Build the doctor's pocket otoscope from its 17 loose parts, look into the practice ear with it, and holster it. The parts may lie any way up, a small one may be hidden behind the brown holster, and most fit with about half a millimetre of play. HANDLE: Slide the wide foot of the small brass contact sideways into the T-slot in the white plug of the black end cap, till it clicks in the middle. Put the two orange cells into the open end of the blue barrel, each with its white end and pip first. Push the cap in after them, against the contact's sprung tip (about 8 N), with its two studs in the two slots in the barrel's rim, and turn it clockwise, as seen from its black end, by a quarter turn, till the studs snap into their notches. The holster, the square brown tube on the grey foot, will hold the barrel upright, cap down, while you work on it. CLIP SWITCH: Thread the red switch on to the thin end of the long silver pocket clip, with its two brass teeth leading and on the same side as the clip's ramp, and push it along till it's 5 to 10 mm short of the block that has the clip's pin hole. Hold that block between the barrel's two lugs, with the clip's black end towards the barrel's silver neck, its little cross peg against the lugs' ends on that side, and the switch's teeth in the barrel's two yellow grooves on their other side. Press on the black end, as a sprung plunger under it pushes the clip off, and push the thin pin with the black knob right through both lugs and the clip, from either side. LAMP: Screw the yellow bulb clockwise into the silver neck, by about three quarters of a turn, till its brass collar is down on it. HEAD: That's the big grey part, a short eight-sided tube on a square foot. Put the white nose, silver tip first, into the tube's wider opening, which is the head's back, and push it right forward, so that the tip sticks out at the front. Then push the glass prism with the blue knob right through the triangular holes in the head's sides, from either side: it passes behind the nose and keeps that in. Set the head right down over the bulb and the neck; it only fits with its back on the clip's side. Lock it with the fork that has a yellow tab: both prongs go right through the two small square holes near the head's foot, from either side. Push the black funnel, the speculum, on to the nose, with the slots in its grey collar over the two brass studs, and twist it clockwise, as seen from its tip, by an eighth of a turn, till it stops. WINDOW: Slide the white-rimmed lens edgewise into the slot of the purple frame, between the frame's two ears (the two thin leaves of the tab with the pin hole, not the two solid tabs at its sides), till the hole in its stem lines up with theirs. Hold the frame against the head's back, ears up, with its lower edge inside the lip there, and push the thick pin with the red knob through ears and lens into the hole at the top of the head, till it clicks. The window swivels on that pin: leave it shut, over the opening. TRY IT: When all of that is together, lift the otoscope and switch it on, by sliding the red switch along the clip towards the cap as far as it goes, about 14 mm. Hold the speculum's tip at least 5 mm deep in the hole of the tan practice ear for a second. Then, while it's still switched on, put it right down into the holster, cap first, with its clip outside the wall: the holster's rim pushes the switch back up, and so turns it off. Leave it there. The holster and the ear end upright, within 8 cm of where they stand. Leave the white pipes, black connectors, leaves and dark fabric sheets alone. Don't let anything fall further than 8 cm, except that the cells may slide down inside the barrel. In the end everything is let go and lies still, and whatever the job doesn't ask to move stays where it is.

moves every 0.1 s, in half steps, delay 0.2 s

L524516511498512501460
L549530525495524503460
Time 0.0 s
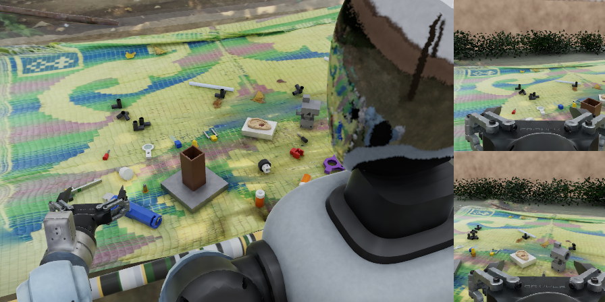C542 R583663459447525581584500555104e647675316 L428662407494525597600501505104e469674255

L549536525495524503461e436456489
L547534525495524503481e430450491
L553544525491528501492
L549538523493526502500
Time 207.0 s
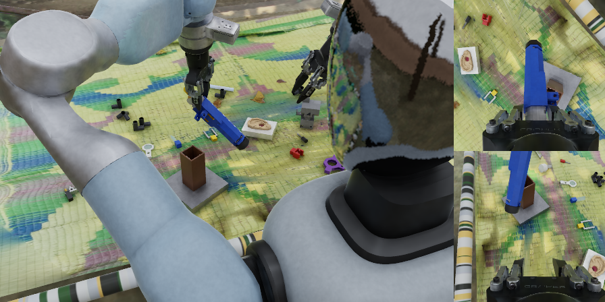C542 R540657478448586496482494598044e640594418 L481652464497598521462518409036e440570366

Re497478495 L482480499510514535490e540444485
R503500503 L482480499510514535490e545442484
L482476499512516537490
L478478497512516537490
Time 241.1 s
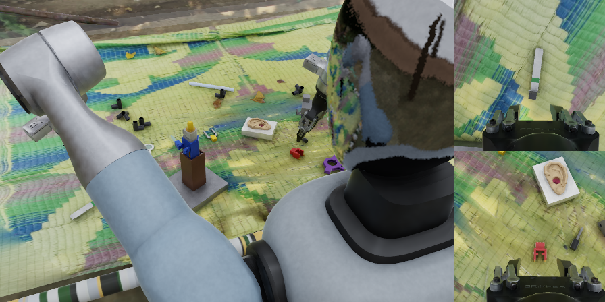C542 R550701492478596518560499580057e618578424 L413697445505599514424495565047e441572368

R503520503e467490505 L501528504498506499500
R501518502e457482504 L499522504498504501500
R505512504 L500516506
R505508506500502500500 L500514506499504502500
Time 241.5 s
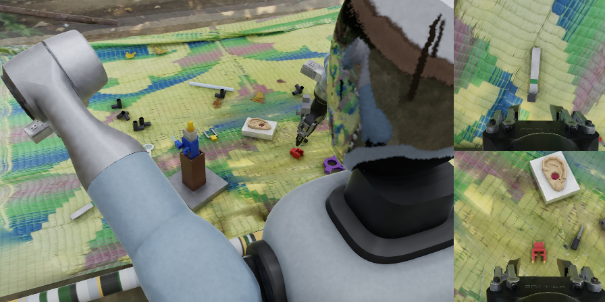C542 R550705493479596518561498579057e612577425 L413702445506599512427496569047e440576370

R501508504e468488501 L498514506500504500500
R501512502500502500500e458486500 L499512504500504500500
R506508506 L499512504499504502500
R507504504 L501506504
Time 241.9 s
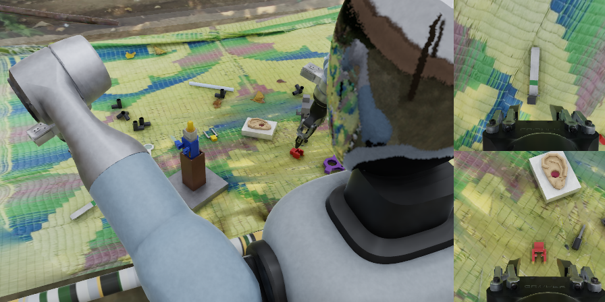C542 R550708493479596518562499578057e607576425 L413705446506599510429497571047e441578372

L501502504
Re482492499 L499498504
Re482494499 L499498504
L499498504
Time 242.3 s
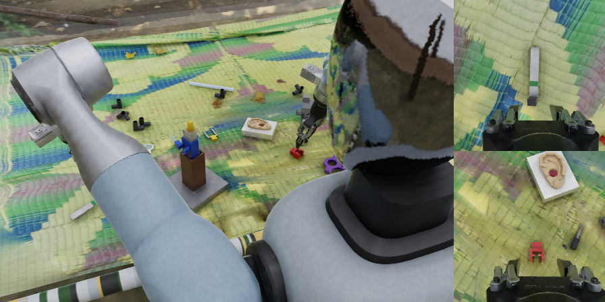C542 R550708494480596518562498578057e604575425 L413706446506599510430497572047e441579373

L499498504
hold
hold
hold
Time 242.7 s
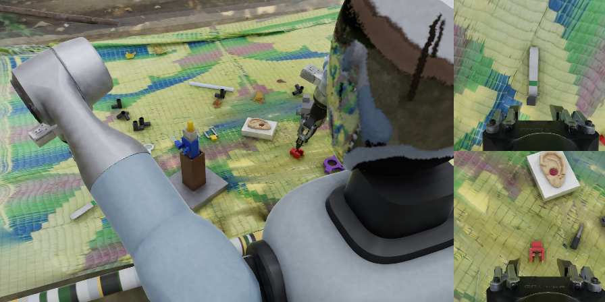C542 R551708493480596518562498578057e602574425 L413706446505599510430496572047e441579373

hold
R495512503500502500487 L502512501500500500486
R493524504500502500487 L504524501502502501486
R493532502501500498490 L506532500502502501490
R493532502e470514510 L507532496502502499500
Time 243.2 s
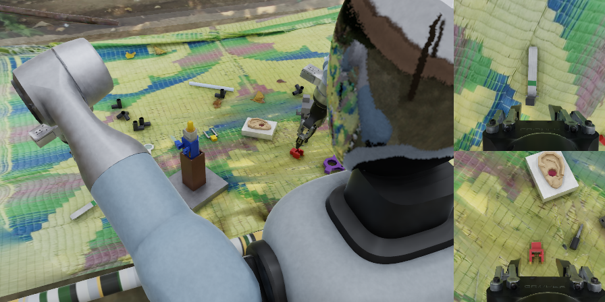C542 R550709494480596519563498578050e601574426 L413707447505599511431496572040e441580373

R491530503e466514508 L506528495
R498528501 L504524495
R501522502 L504520499
R499514502 L502510501
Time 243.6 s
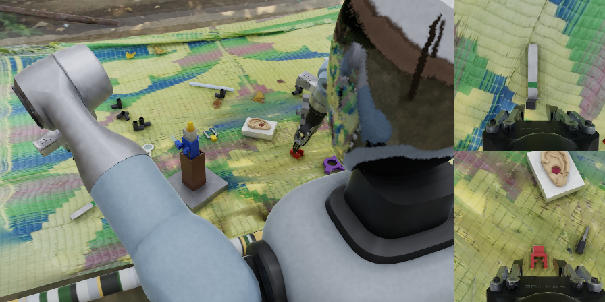C542 R548715495480596519563498578044e597577427 L414713447505599512432494573034e440582374

R498512501 L502508501
R498514501 L501510502
R496516501e480508504 L502516501502500501500
R495516503e480510504 L502514501
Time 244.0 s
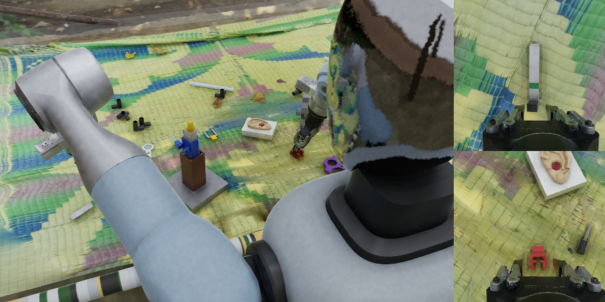C542 R549718495480596519563498578044e596579428 L414716447505599512431495573034e440584375

R500514500 L505510497
R502508499 L503506497
hold
hold
